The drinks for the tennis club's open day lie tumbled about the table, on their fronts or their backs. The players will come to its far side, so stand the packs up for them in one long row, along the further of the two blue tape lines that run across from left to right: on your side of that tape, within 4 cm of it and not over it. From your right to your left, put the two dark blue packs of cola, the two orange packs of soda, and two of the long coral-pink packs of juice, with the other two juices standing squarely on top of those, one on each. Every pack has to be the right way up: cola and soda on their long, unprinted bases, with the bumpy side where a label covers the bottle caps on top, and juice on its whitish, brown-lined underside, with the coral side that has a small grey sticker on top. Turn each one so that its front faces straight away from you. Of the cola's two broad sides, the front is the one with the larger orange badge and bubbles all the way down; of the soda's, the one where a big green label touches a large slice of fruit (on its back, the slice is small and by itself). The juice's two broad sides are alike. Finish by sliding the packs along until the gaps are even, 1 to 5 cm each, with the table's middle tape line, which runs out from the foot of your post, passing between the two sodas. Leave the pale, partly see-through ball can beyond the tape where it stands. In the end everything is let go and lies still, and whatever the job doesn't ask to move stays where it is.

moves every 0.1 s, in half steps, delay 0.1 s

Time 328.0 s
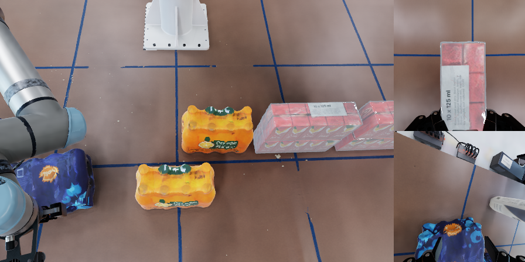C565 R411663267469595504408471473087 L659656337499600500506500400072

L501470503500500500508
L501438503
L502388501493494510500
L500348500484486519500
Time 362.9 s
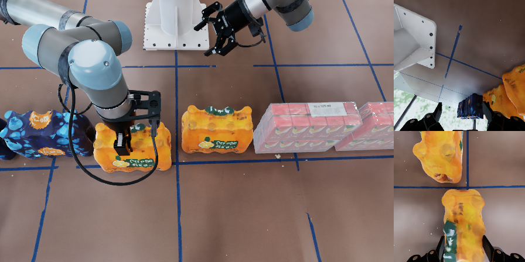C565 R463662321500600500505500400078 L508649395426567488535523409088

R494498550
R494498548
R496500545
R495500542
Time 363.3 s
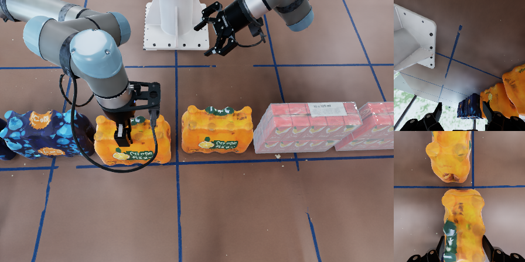C565 R462662327500600500505500400078 L508649395426567488535523409088

R496500540
R496500531
R496500522
R496500513
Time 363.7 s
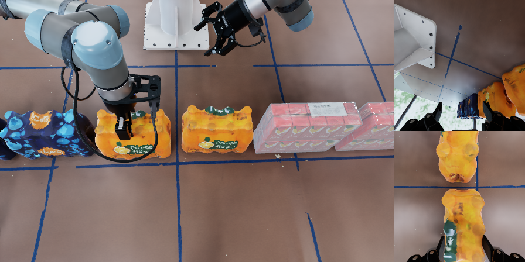C565 R462662331500600500505500400078 L508649395426567488535523409088

R497500507
R498500504
hold
hold
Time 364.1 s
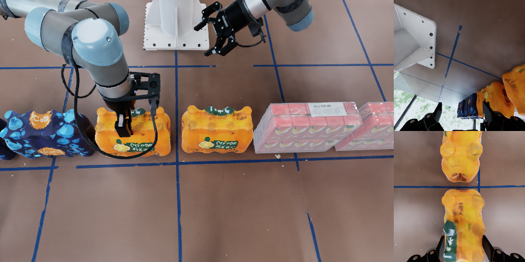C565 R462662333500600500504500400078 L508649395426567488535523409088

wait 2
R504500497500498500490
R509500495
R509500495
R508498497
R507498499500498500514
R505496498500498500509
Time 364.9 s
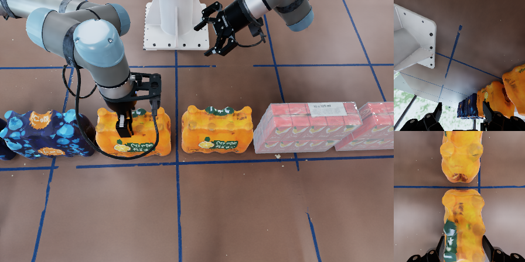C565 R462662333500600500505500400078 L508649395426567488535523409088

R504496500500498500509
R504496500500498500509
R503468499500498500505
R500442500
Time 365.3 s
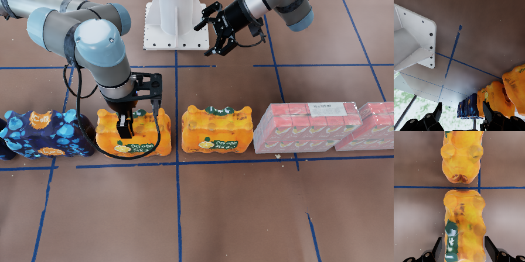C565 R463662333500600500506500400087 L508649395426567488535523409088

R500408513
R497386525
R494382573
R493384616
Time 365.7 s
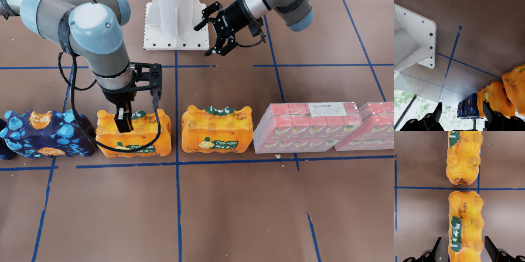C565 R463654334499600501506501400087 L508649395426567488535523409088

R491396653
R488412678
R486432662
R488446641
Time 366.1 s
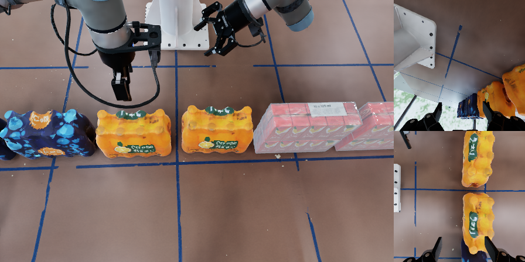C565 R463639350500600500507500400087 L508649395426567488535523409088

R489466597
R491480560
R493490532
R495496515
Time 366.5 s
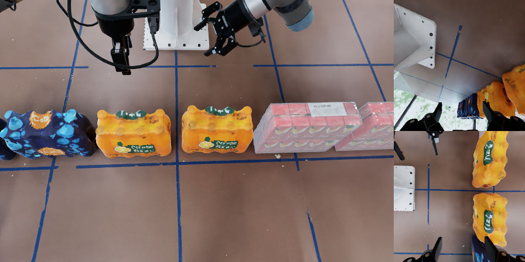C565 R462634364500600500507500400087 L508649395426567488535523409088

R497500507
R496502503
hold
hold
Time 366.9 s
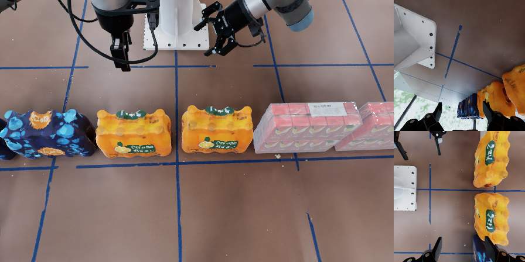C565 R461634365500600500506500400087 L508649395426567488535523409088

hold
hold
hold
hold
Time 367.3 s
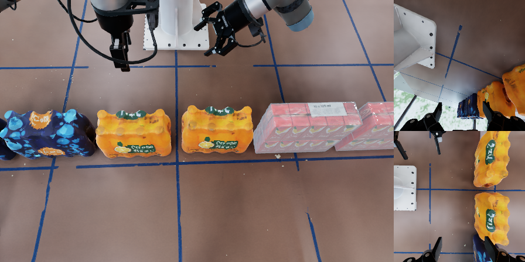C565 R461634365499600500506500400087 L508649395426567488535523409088

hold
hold
hold
hold
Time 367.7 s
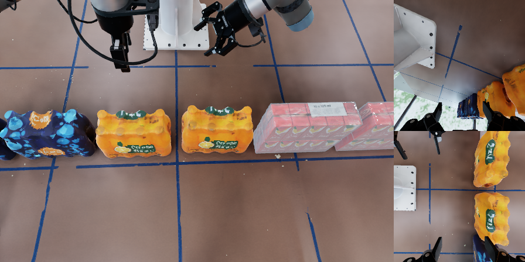C565 R461634365499600500506500400087 L508649395426567488535523409088

hold
hold
hold
hold
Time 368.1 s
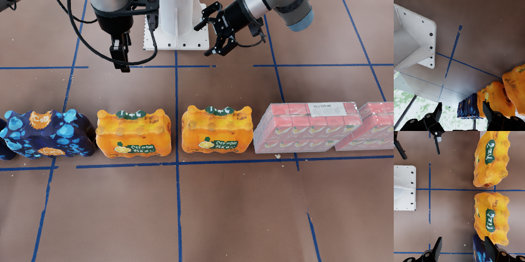C565 R461634365499600500506500400087 L508649395426567488535523409088

done
